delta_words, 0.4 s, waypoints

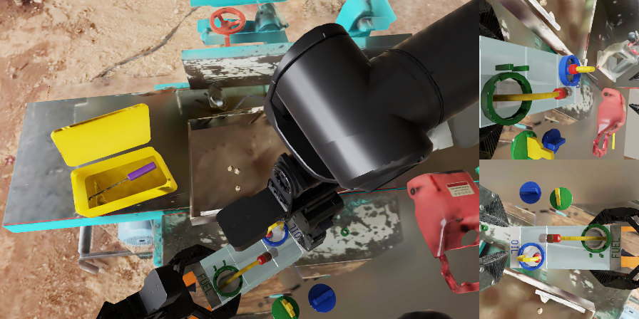R 93 585 189, 2 100 2, -51 0 86, 34. L -14 725 146, 75 50 44, 51 0 -86, 86. Camera 757, 0 88 48, 100 0 0

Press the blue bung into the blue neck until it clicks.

R right 43 down 38 near 42 tipnear 7 cw 1 tipleft 12 open 1 L tipaway 0 close 40
